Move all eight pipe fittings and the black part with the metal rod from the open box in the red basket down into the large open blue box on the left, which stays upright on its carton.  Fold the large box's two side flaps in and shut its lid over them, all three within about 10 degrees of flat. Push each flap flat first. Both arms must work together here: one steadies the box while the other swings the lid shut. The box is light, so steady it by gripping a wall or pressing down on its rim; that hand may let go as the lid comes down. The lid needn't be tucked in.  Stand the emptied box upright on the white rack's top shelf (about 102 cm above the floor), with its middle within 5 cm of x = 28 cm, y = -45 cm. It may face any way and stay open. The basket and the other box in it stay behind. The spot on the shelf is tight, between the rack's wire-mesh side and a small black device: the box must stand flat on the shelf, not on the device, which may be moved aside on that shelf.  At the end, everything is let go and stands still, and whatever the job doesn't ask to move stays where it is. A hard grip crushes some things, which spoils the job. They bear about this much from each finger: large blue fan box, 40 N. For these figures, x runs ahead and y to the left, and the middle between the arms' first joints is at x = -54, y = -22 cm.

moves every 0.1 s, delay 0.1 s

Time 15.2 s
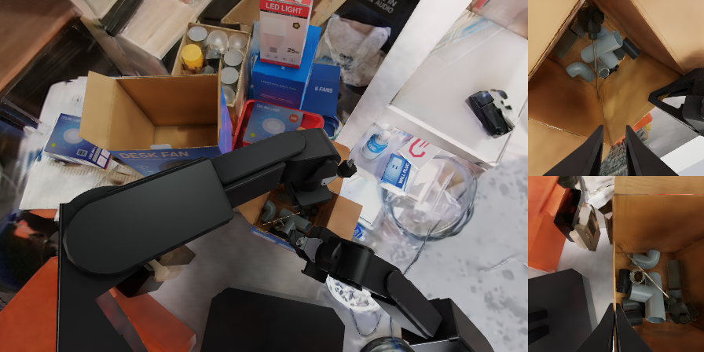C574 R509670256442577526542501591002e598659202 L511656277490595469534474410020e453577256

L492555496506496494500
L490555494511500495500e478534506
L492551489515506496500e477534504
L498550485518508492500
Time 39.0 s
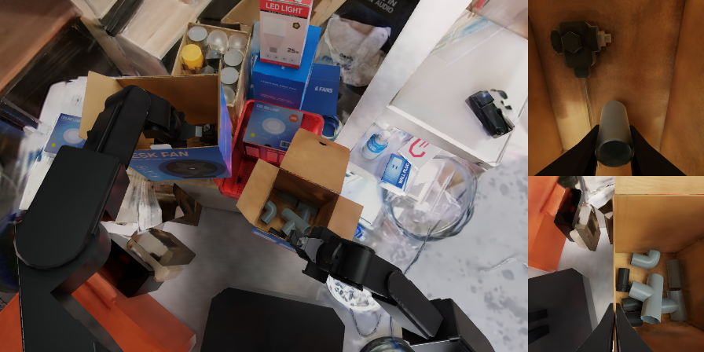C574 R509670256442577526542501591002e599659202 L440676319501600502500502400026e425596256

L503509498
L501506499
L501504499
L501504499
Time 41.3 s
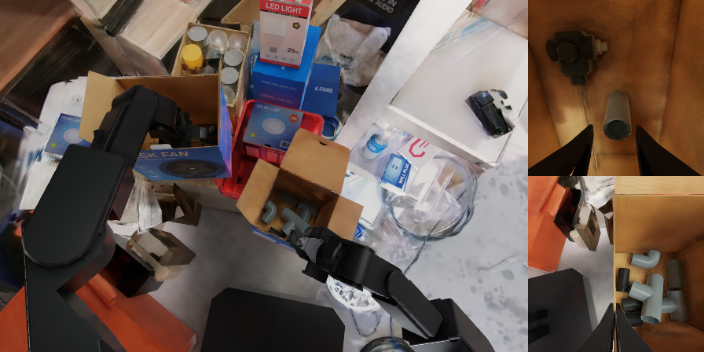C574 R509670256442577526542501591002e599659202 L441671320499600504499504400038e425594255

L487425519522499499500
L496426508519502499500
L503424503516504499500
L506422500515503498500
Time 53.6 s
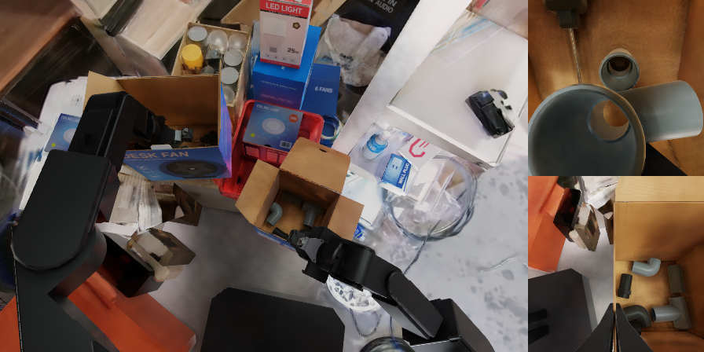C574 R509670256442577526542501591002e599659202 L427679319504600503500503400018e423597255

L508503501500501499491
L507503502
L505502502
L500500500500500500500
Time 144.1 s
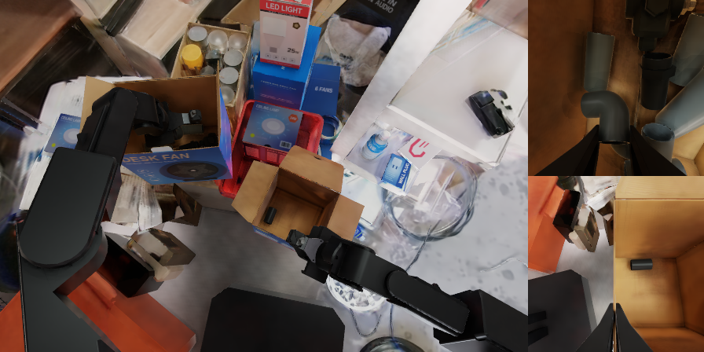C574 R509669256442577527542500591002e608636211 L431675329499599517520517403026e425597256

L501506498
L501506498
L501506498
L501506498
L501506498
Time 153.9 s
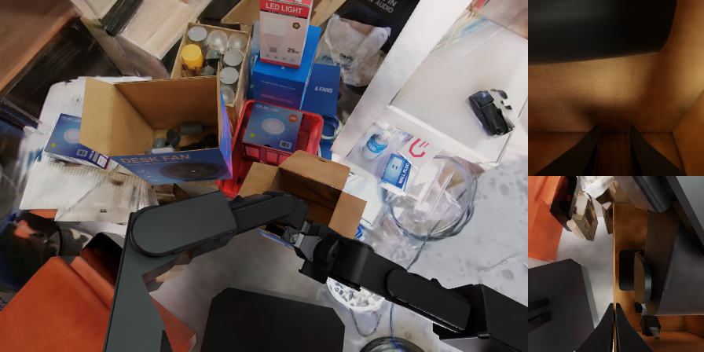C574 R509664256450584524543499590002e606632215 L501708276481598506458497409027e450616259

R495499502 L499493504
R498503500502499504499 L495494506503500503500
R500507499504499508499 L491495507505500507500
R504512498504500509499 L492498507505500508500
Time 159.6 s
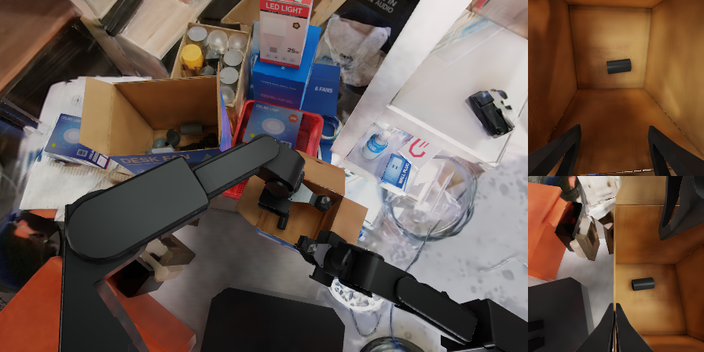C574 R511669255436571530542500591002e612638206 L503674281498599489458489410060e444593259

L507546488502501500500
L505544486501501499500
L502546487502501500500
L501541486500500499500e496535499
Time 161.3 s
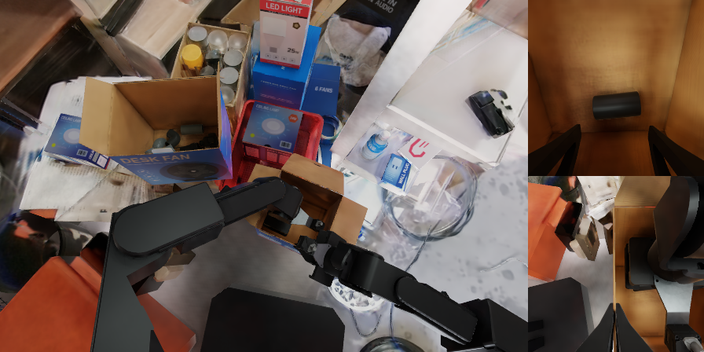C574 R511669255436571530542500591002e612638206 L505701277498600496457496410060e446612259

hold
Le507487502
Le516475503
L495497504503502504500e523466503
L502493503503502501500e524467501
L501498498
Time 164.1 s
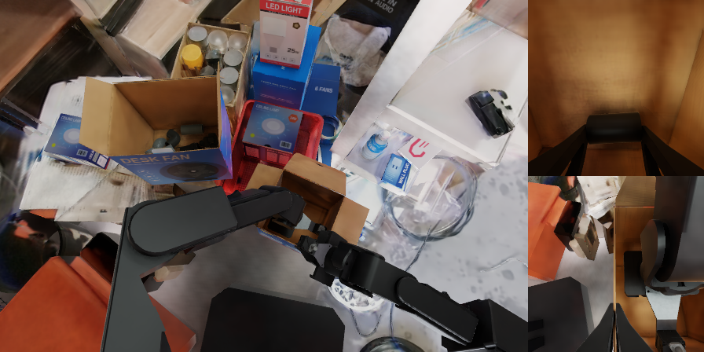C574 R511669255436571530543500590002e612638206 L507707276498600500458499409047e451610260

L498505499499499500460
L498504499500499500460
L497504499500499500460
R498499500 L497503499
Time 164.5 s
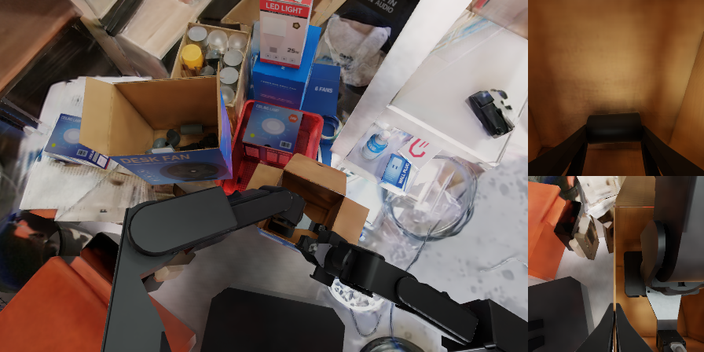C574 R512669255437571530543500590002e612638206 L507707276499600500459499409046e451611260

R498499500 L496504499
L496503499
L497503499
L497503499
L497503499
L497503499
L497503499
L498497501499500500490
L498490502
L497475504497501501490
L498462506495502500490
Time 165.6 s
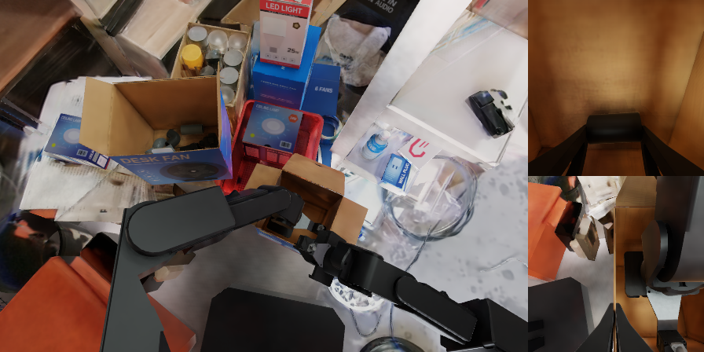C574 R510668255435570530542500591002e612638206 L505706274497600495459494409046e450609260

R504503501 L503446513497501499490e495469501
R505504501 L504439516497500500490e496466500
R504504501 L505437516498500498490
R504504501 L503437517499500497490
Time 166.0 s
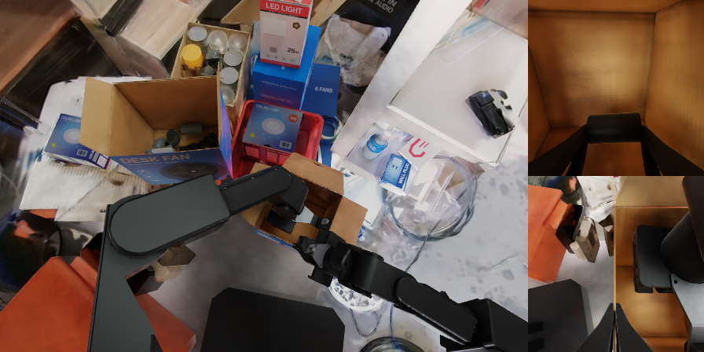C574 R510668255435570530542500591002e612638207 L506688275497599486457486411046e449601260

R504504501 L501439514499500497490
R503503500 L497441514500499498490
R502502500 L496441513502500498490
R501501501 L494442513503500498490
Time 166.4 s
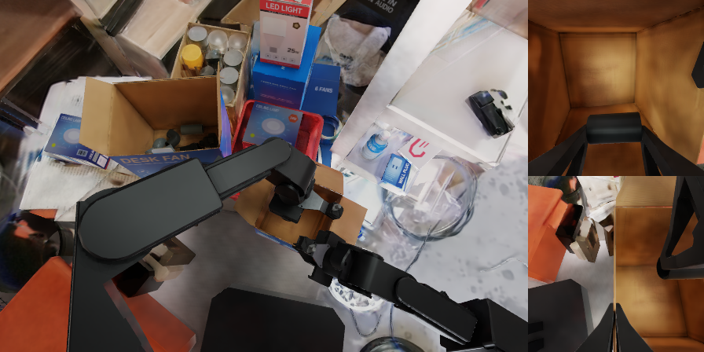C574 R510668255435570530542500591002e612638207 L508665277501598481455484412046e448586258

R501501501 L488440512507495499490
L481439514514490501490
L472435510517487502490
L469435508520485503490
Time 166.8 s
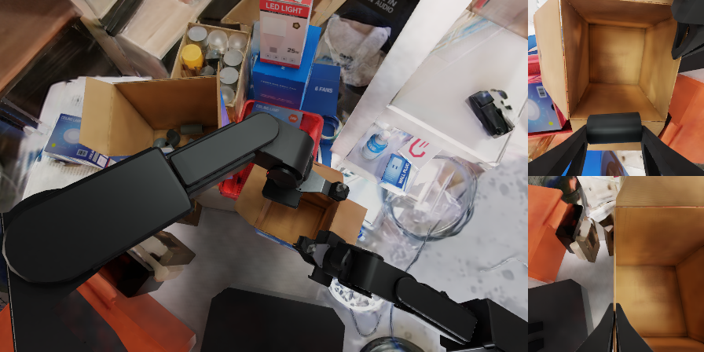C574 R510668255435570530542500591002e612638207 L504642283504600494466496406046e441570253

L460442509521485502490
L453449512521486501490
L443463515518486499490
L439471518517487498490
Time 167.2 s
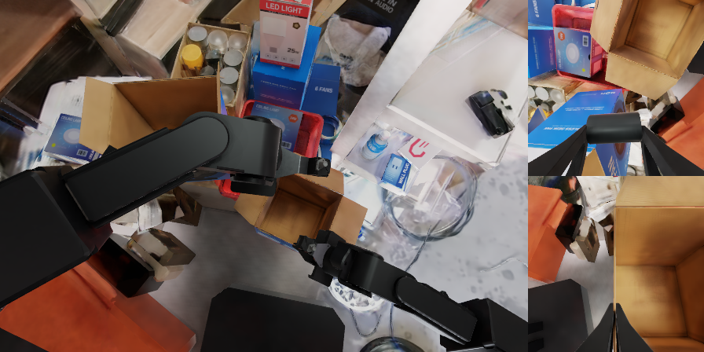C574 R510668255435570530542500591002e612638207 L488621290501597525489525404046e423556241

L436478520516487497490
L437481522516487497490
L440489528511491497490
L443497532505495498490
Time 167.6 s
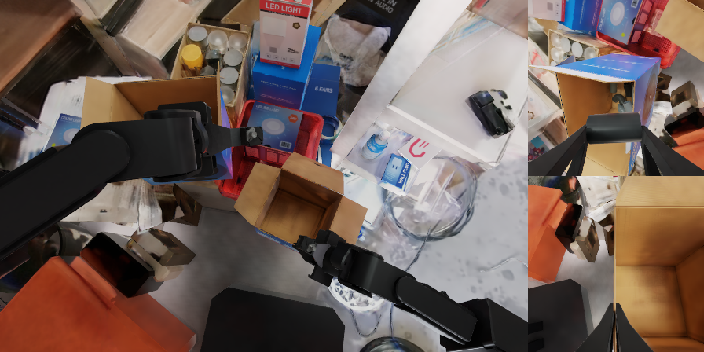C574 R510668255435570530542500591002e612638207 L464613300498589546507546412046e405557233

L443505544501494499490
L444514549499495500490e497522512
L450533546495495500490e505528521
L461541540492495497490
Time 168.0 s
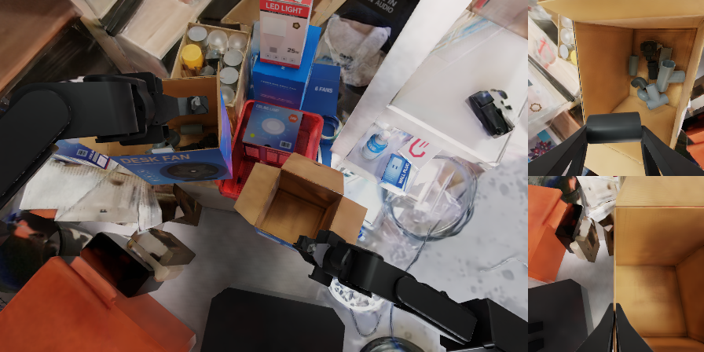C574 R510668255435570530542500591002e612638207 L444617316498588547507547412046e401563233

L474551528491495499490
L492559517489497499490
L501566505485500501490
L499565503485498502490
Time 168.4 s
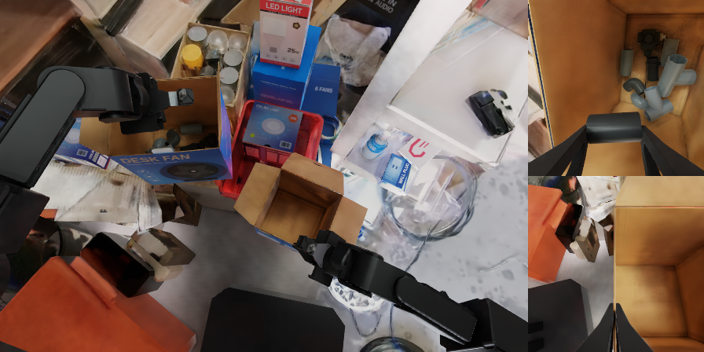C574 R510668255435570530542500591002e612638207 L437639324500594533511533406046e408574243

L499556502486498500490
L499552500485498500490
L500541504490497501490e532533519
L501531507495497502490e526528513
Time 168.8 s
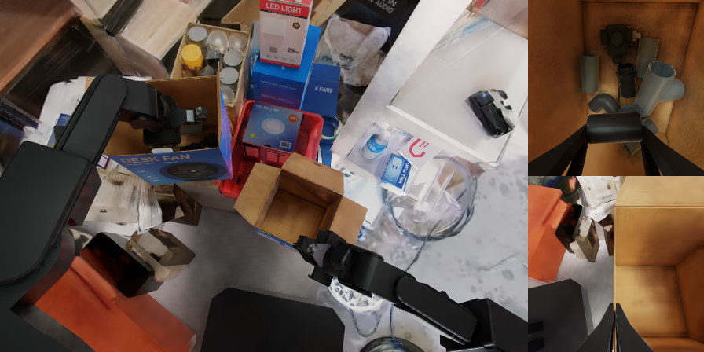C574 R510668255435570530542500591002e612638207 L438665324499599510511510401046e421587253

L505517504498498498490
L502507505499499500490
L503501503
L503500504
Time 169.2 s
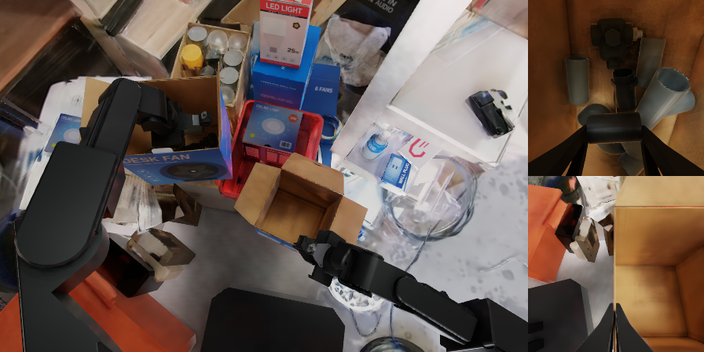C574 R510668255435570530542500591002e612638207 L438670324500600507512507401046e427593256

L503500501
hold
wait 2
L501503500
L502506500501500500490
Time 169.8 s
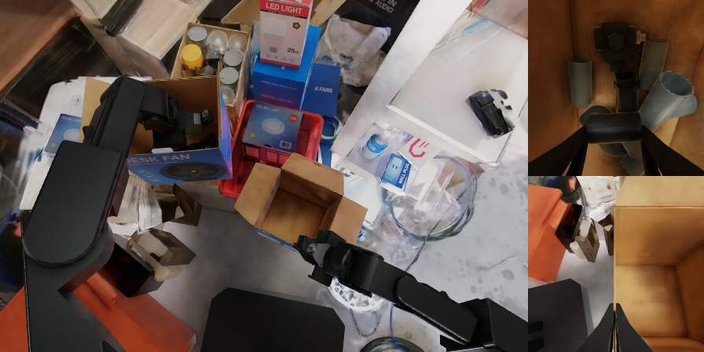C574 R510668255435570530542500591002e612638207 L439670325500600507512507401046e429594257

L502506501
L502506498
L501507500
L500507500
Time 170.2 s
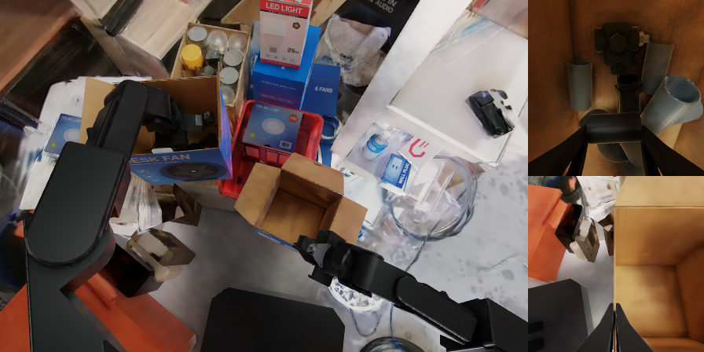C574 R510668255435570530542500591002e612638207 L439672325500600508513508401046e429595257

L500507501
L502506502501500500490
L502505502e499502500
L502506500
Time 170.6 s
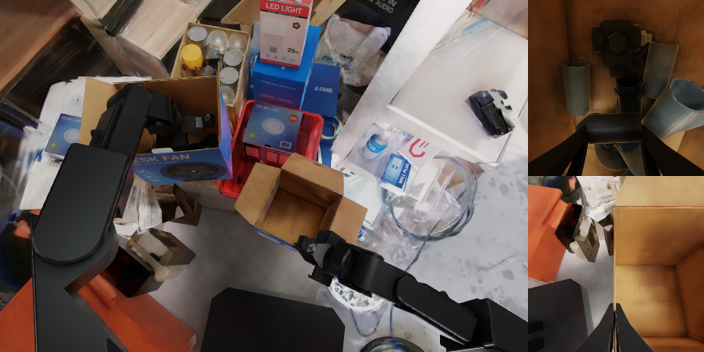C574 R510668255435570530542500591002e612638207 L438675325499600509513509401046e429597257

L503507500501500499490
L501506501
L502506499
L501508499
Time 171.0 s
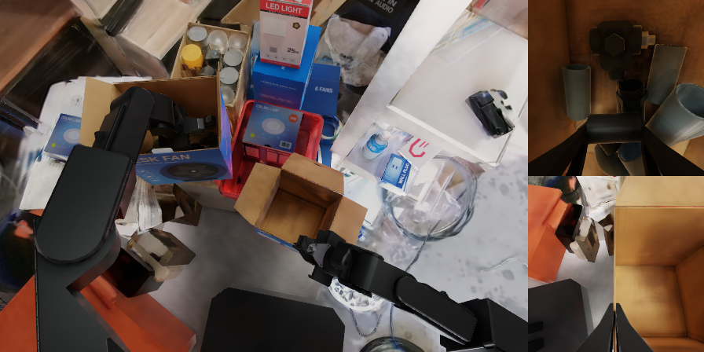C574 R510668255435570530542500591002e612638207 L439677326500599510513510401046e429598257

L500500500
L500500500500500500490
hold
hold
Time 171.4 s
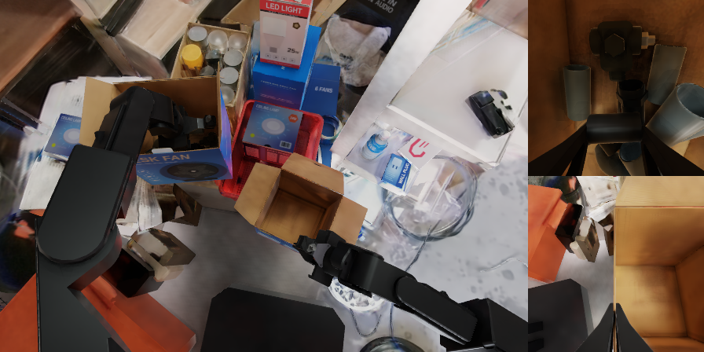C574 R510668255435570530542500591002e612638206 L439677326500599510513510401046e430598257

hold
hold
R502494499 L501501500500500500514
R503487499 L501500500500500500514
R507470499 L499491498500500500513
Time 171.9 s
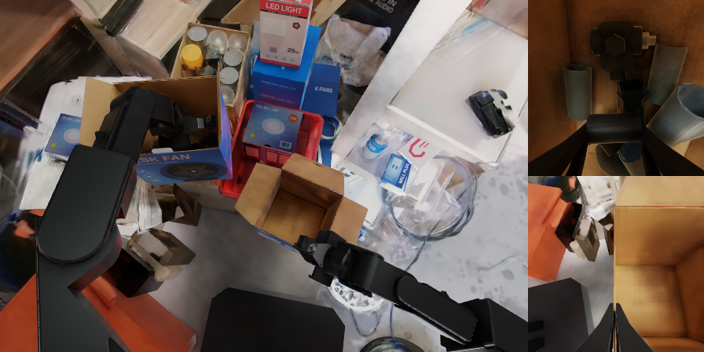C574 R511668255436571529542500591002e612637206 L439677326500599510513510401051e429597257

R508455498 L497482497501501500500
R511443499504500502499 L494459498504501500500
R513442499504501502499 L490437500506500500500
R516443498504501502499e512482494 L493424503513501499500
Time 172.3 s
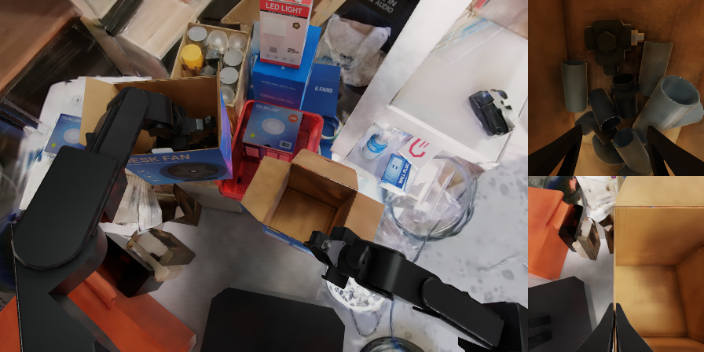C574 R517651255437572530544502590002e616629206 L437666324498599512512512402058e421591253

R517443499504502502499e511483493 L497425505518501500500
R517443500504502502499 L501426497517503500500
R518444500504502501499 L503425496516503500500
R515452500504502502499 L508425490515503500500
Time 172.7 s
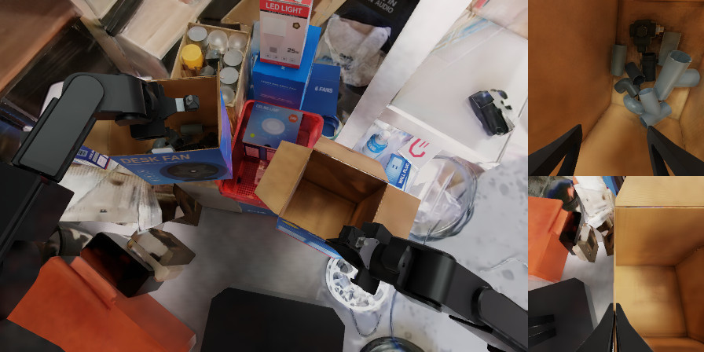C574 R523633256437571532547501588002e620622204 L436642325497595532513532406058e407579245

R512461499503501501499 L509427485516503500500
R507475498 L525447467513515497500
R505481500503501501499 L537467453510526496500
R503490500 L545484445508529496500
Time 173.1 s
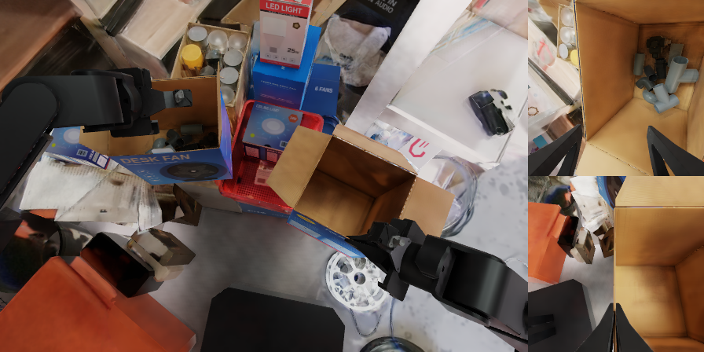C574 R528621256438570535548500588002e622615203 L444619315507586550499550414058e395571233

R502494499 L547487444509528497500
R499495499e503490498 L550491445511528496489
R499495499e503489498 L551494447512527495489
R501498499 L551502448512526495476
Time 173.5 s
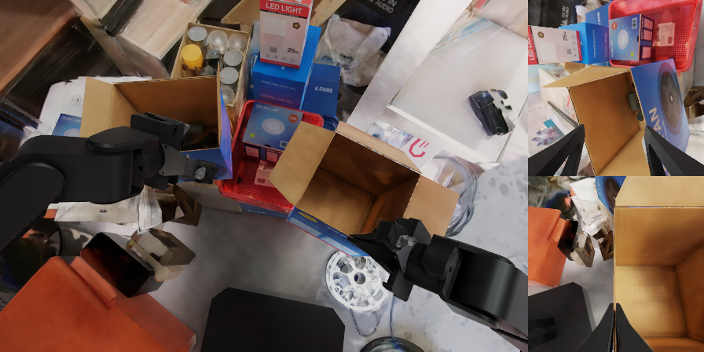C574 R528619256437569536549499587002e623614202 L461616297529578555475562426050e387574227

R499501498 L551513449512526495482
R499501498 L552515448511526495473
R499500498 L551514448511526495483e503511508
R499500498 L549513465510522496481
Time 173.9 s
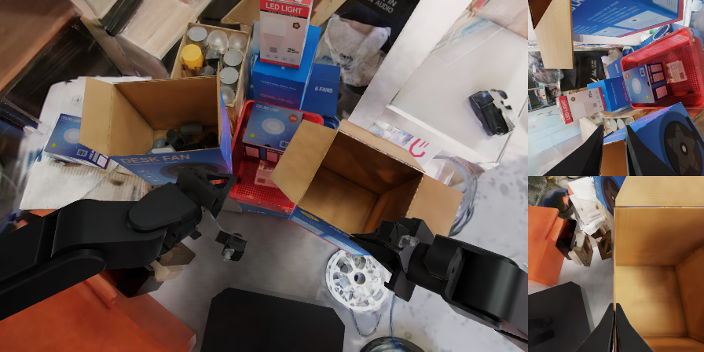C574 R529619256438569536549499587002e623612202 L482618279555563554459577452014e385579227

R499500498 L547515480507517498491
Re502493498 L542514508502509500500
Re502493498 L534510528499503501500
L516489535
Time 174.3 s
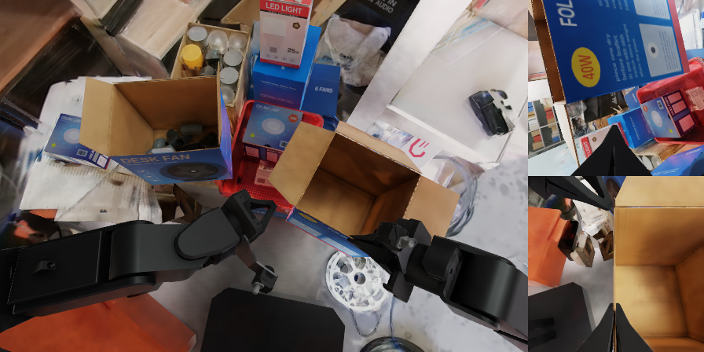C574 R529620255437569535549500587002e624612202 L501622275569557546453582469000e393581235

R500498501 L503474527
L502460513
L507451507503498498500
L520460496503500499500
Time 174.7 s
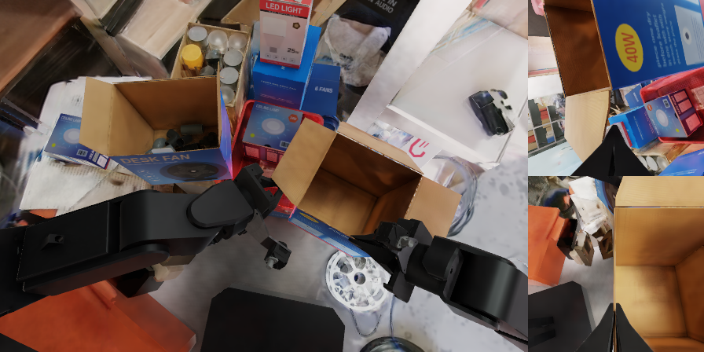C574 R529619256437569536549499587002e624611202 L503613280567558545453581466000e399576238

L528469491
L516474484
L499472480
L476476481503499499500
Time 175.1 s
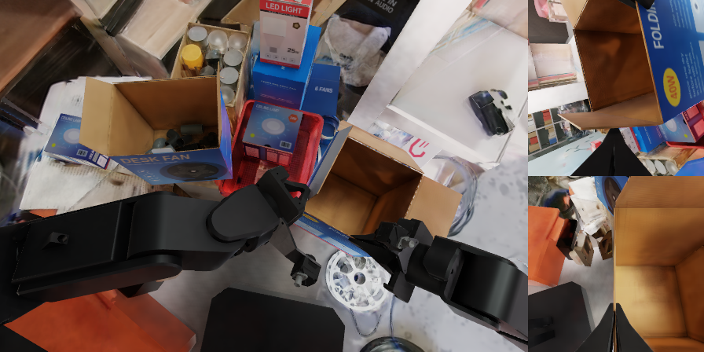C574 R529619256437569536549499587002e624611202 L510606274567559545452581465000e402571239

L463483482503499499500
L462492486
L469493488
L480494491
